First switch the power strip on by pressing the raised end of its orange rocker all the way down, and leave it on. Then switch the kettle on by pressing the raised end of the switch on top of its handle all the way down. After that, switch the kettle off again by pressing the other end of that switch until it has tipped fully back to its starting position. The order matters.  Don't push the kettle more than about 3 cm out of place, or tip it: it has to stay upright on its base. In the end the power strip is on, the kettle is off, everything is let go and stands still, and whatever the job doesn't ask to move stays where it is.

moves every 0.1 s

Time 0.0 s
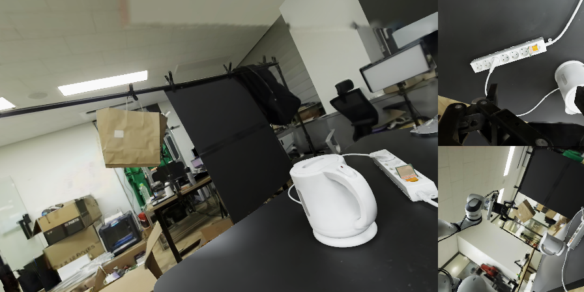C501 R621470345497598519421510440088e657400217

R497508502500499500460
R495517504500498501460
R487541510500494502460
R479563516500491503460
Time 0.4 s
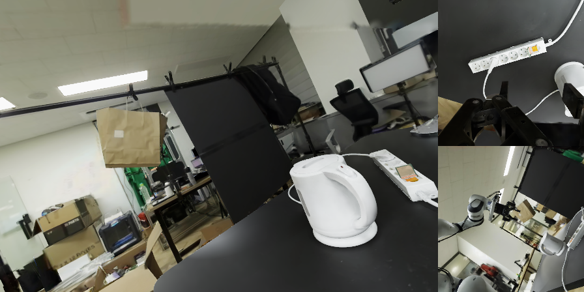C501 R620476347497598519422509438060e656400220

R474580519500488504460
R473587520500488505460
R475588520500488505460
R476586520500488505463
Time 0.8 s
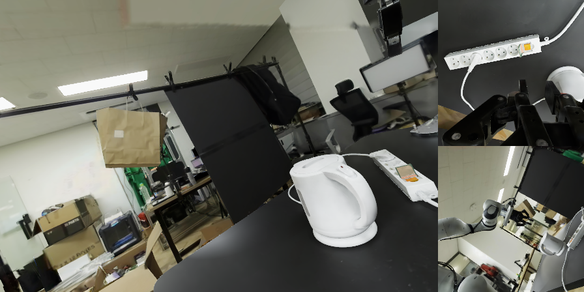C501 R612501352491598517430506429022e651400232

R478585520501487505473
R478584520501487505482
R481585519501487504492
R482586519501488504500
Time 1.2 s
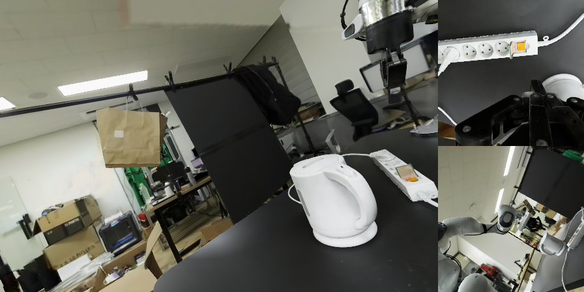C501 R605527355483598515439502421000e642403249

R485587518502488503500
R485588519502488503500
R488578518502491502500
R492568518501494502500
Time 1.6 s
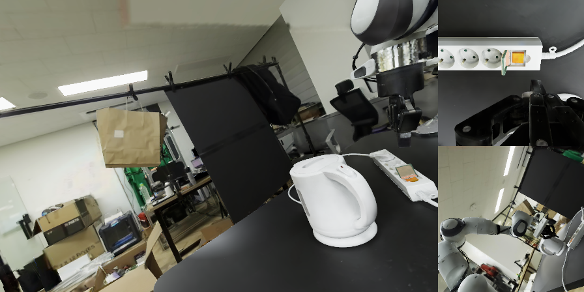C501 R601552357479597512448500415000e633411265

R496548517502497501500
R498532515502498501500
R498515513
R498504510
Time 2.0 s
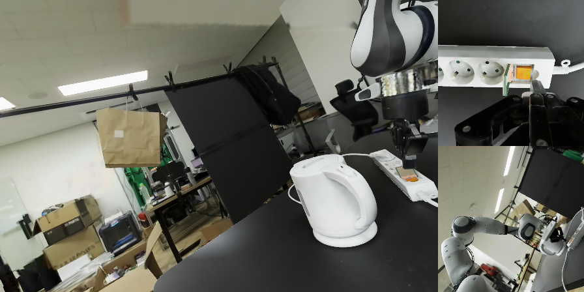C501 R601564359480597512450500414000e630418275

R499498508502500502500
R499496507
R500496506
R500497505
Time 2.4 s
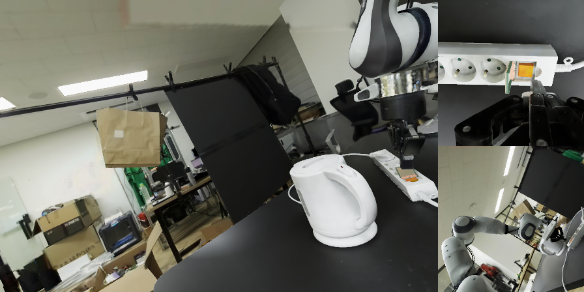C501 R600563360479597512450500414000e630418275

R501497504
R501498502
hold
hold
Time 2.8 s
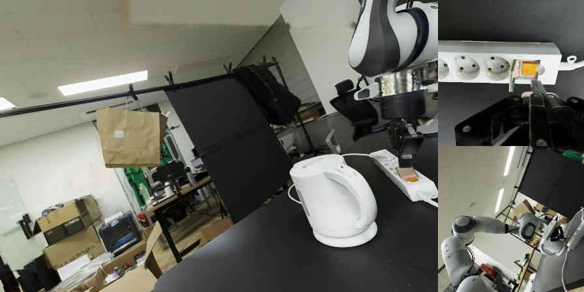C501 R601563361478597513450500414000e631418275

hold
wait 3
R502510502
R503521505
R503526505
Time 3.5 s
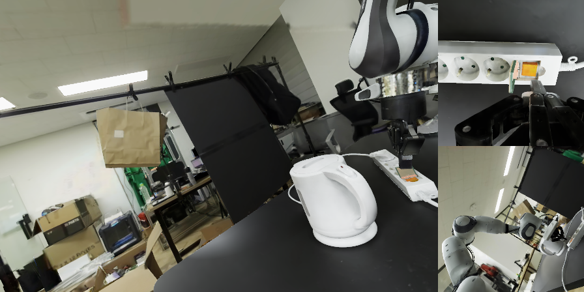C501 R601565361478597513450500414000e631419276

R503529505
R501525505
R499519505
R498513505
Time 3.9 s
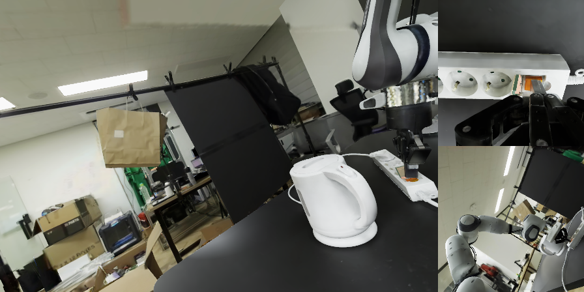C501 R602571361478597513449500414000e630422280

R498509504
R499507502
R501507501
R503507498
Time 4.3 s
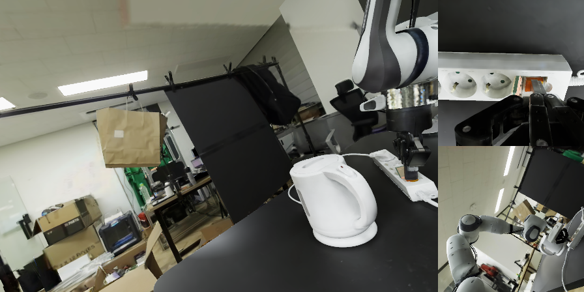C501 R601572361478597513449500414000e630423281

R505508496499500499500
R505508496
R505508496
R504508496
R504508496
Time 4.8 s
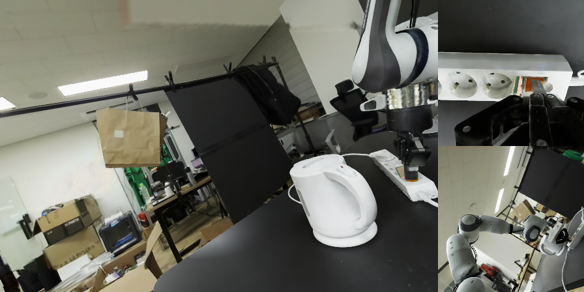C501 R601572361478597513449500414000e631423281

R504508496
R504507496
R503506496
R503506496
R503506496
R503506497
R503506497
R503506497
R503506497
R503506497
R503506497
R503506497
R502495496
R502483496
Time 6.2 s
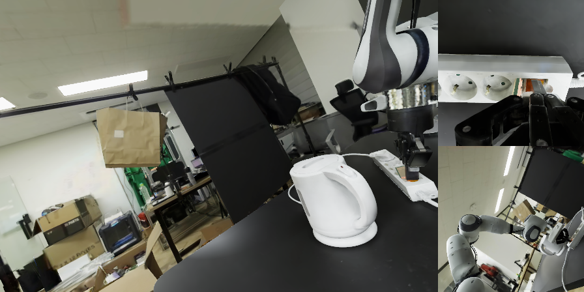C501 R602572361478597513449500414000e630423281

R495457493499507499500
R486430490499514500500
R468409483499523501500
R457400476499527502500
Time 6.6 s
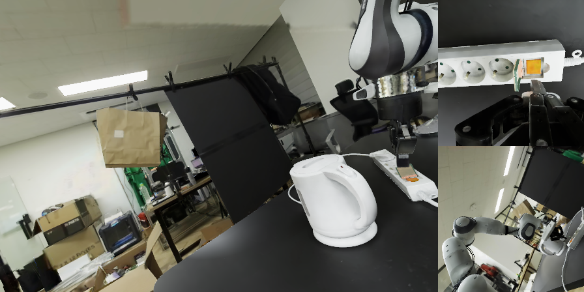C501 R599559362482597517438502422000e629417273

R463420473499522502500
R462432469498523502500
R475453473498518502500
R471454474498521501500
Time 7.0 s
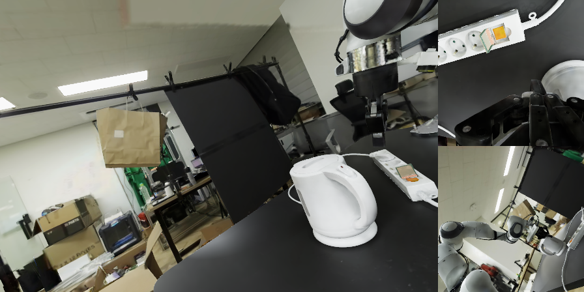C501 R587542356485597521423502437000e629409258

R476462479498518501500
R465458476498522501500
R470464478498518501500
R460459475498522501500
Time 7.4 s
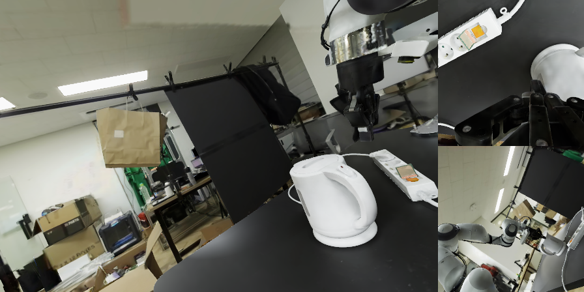C501 R578534351489597523412501452000e630406252

R470465480499517501500
R456465477499523501500
R444466473499528500500
R441479474499528499500
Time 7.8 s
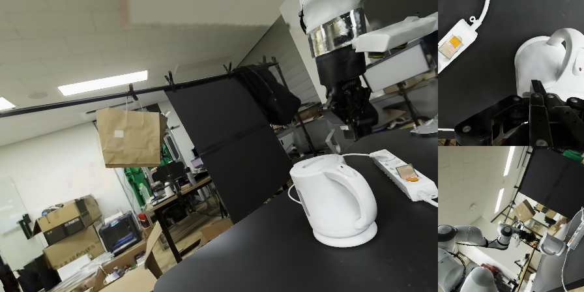C501 R564528343493597524404500472000e629405248

R443491476500525499500
R463502487500517499500
R481509498500511498500
R494505505500506498500
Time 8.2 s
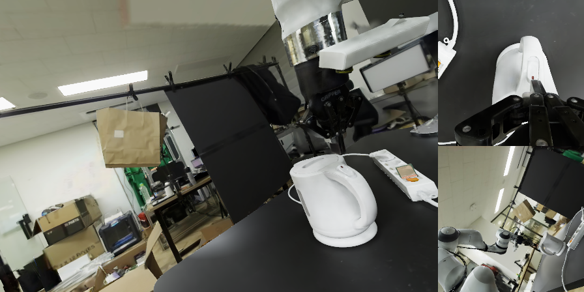C501 R553530337497597523401500487000e624406248

R498498507501504499500
R497492507501503500500
R497489506
R497488506
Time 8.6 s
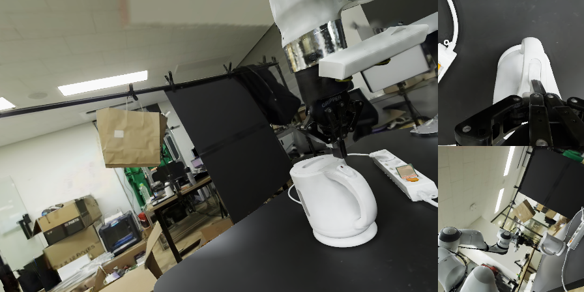C501 R553532337498597523401501488000e623407249

R497488505
R499490504
R501493502
R503496500
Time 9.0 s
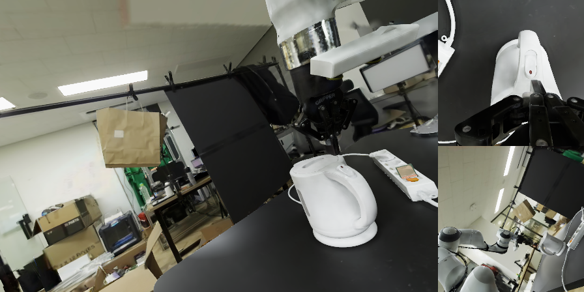C501 R551530339497597524400500490000e623407249

R503497498
R502498498
R501498498
R501499498
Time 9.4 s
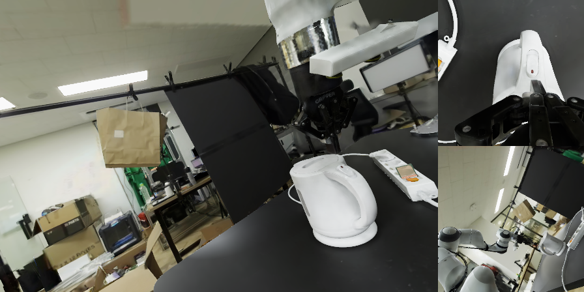C501 R552529339498597524400501490000e623407248

hold
hold
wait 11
R499508500
R499517500
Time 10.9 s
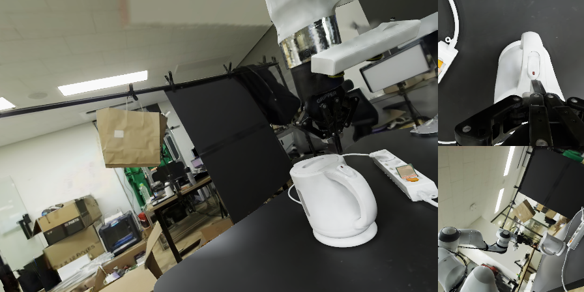C501 R553530338499597524400501490000e623407248

R498522500
R496525502
R495524505
R494522506
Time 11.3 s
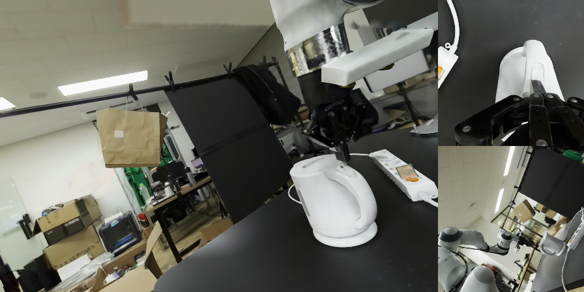C501 R553535337499597523401502490000e621408249

R494519506
R494516505
R495512505
R495509505
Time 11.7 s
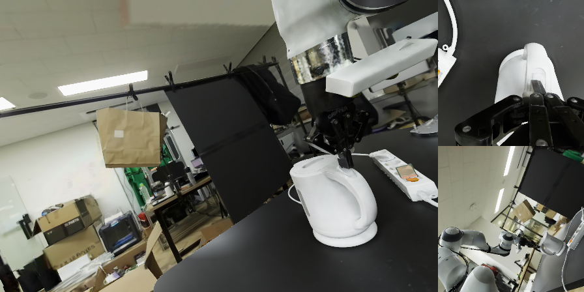C501 R553537337500597523401502489000e620409250

R495507505
R495507505
R495507505
R496507505
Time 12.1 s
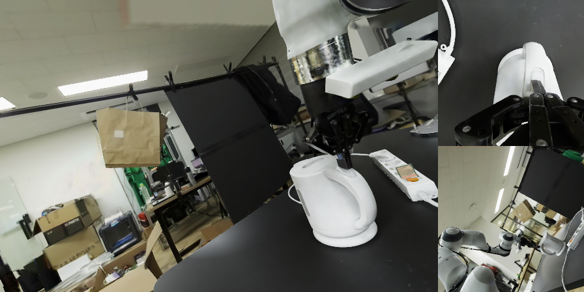C501 R553538337499597524401501490000e620409250

R497507504
R498506503
R498505501
R498505501
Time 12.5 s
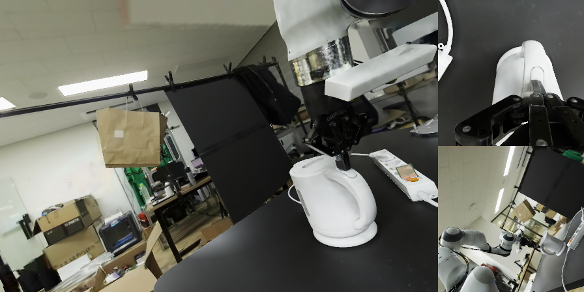C501 R552538338498597525400500490000e619409251

R499505501
R499504501
R499504501
R499504501
R499504501
R499504501
R499504501
R499504501
R498494502
R498484502
R499484498
R500486493
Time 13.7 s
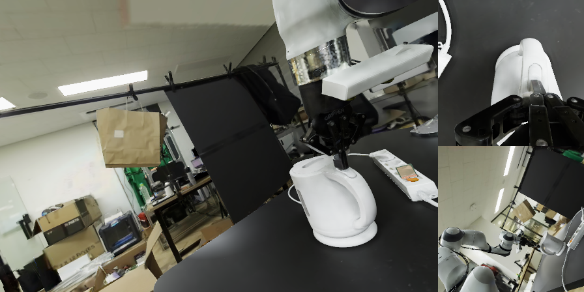C501 R552537338497597525400500490000e619409251

R501493488
R502500486
R503499487
R504497490
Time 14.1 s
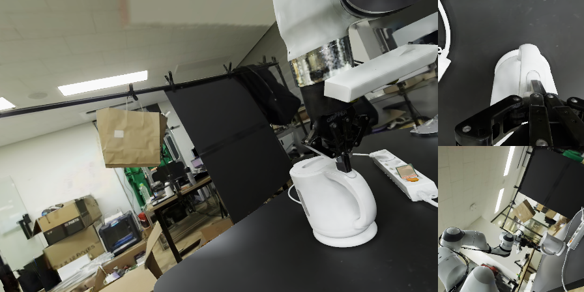C501 R551539336497597524400500491000e619409251

R503495493
R503495493
R503495493
R503495493
R503495493
R503495495
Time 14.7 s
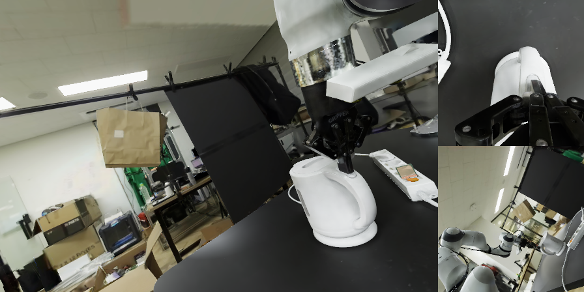C501 R551539335498597524400500490000e619409250

R503494497
R503493500
R503494501
R502497501
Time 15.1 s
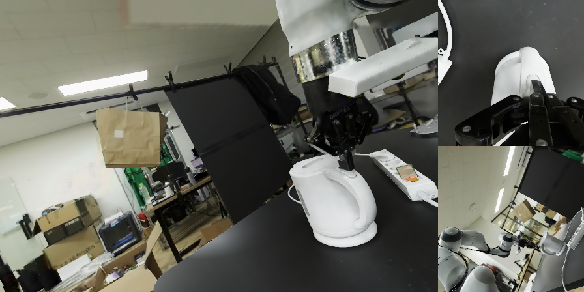C501 R552537335497597524400500490000e620408249

hold
hold
hold
hold
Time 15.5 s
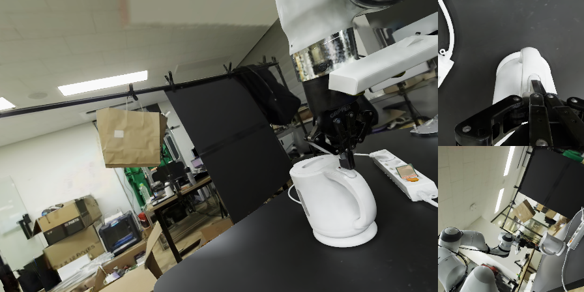C501 R552537334498597524400500490000e621408249

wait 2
R499505502
R499509502
R499511501
R499513501
R498513501
R497512501
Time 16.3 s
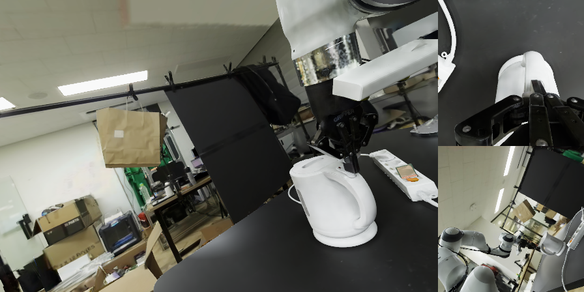C501 R553540334499597523400502490000e620409250

R496509501
R496508502
R496508502
R496508502
R496508502
R496507502
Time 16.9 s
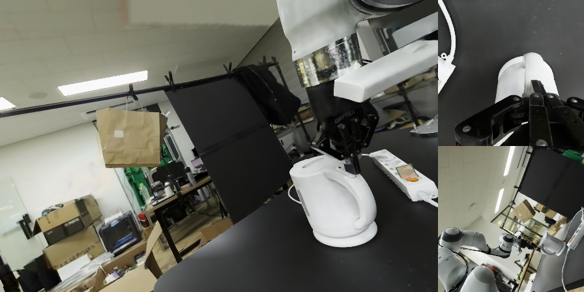C501 R553540334499597523400502490000e619409250

R497507503
R497506503
R498504503
R499502503
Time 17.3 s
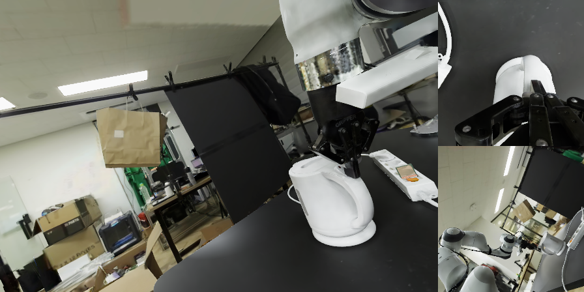C501 R552541334498597524401501490000e619409250

R500501502
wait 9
R501488498
R501476495
R502455491
R502434487
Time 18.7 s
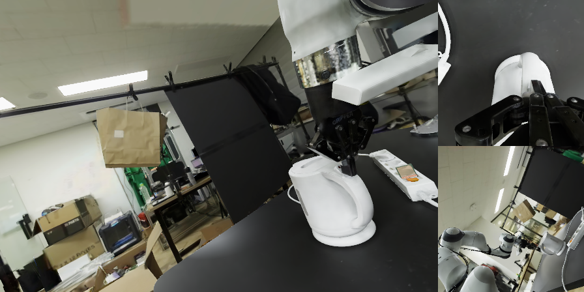C501 R552538334497597525400500490000e620409249

R504426484500500499540
R505425480499500499540
R506445480499499499540
R507465482499499498540
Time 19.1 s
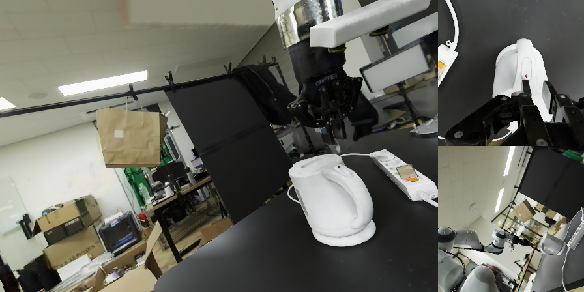C501 R551521333497597525400499491025e629404244

R507481485499499498540
R506490487499499497540
R506492487499499497540
R505492487499499498540
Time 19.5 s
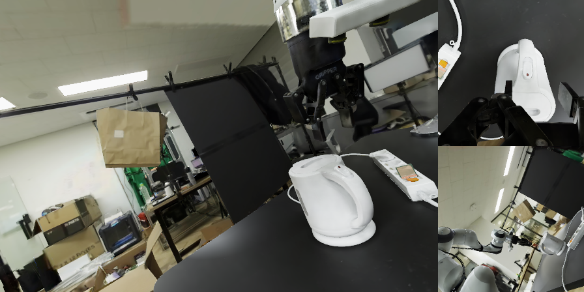C501 R552520332498597525400500490061e631403243

R504491489499500499531
R504491492500500500522
R504493495500500500512
R503497497
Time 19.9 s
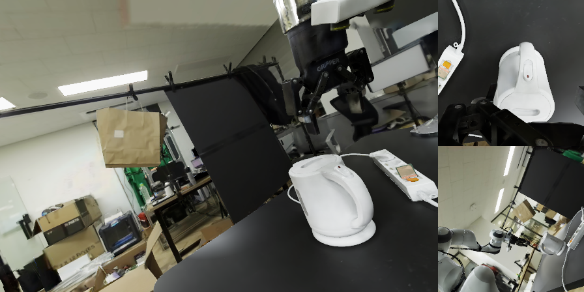C501 R553518330498597524400501490088e633403242

R501500499
R500502500
R499503501
R499502502
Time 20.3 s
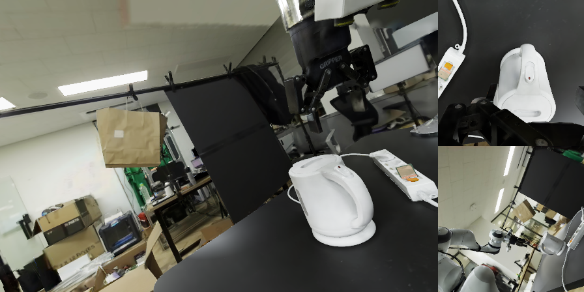C501 R553518329499597524400501490088e634402241

R498501502
R498501502
R498501502
R498501502
R498501502
R498501502
R498501502
R498501502
R498500503
R498500503
R498499503
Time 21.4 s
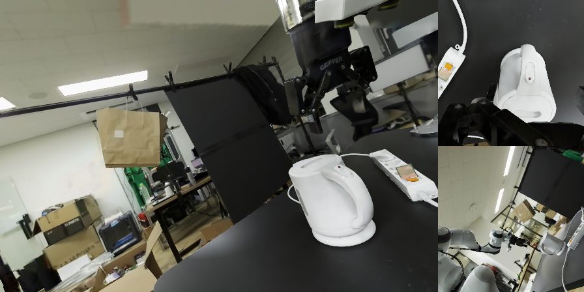C501 R553518329499597524400501490088e633403242

R498499502
R499500502
hold
hold
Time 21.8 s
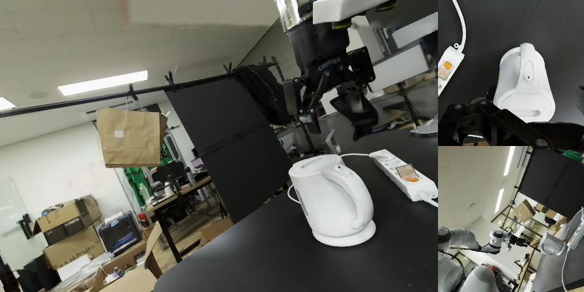C501 R553518329498597524400501490088e633403242

hold
hold
hold
hold
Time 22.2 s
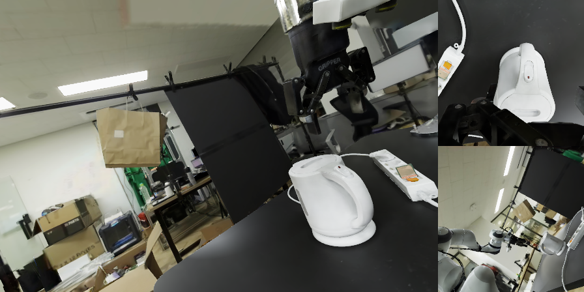C501 R553518329498597524400501490088e633403242

done
